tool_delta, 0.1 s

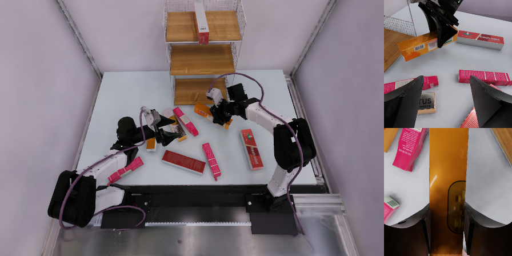R 103 851 553, -60 72 35, 51 1 86, 38. L -83 748 440, 92 3 38, 38 -2 -92, 68. Camera 947, -1 86 50, 100 2 0

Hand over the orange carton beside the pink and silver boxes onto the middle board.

R519442461532500468462 L475523489483496503501
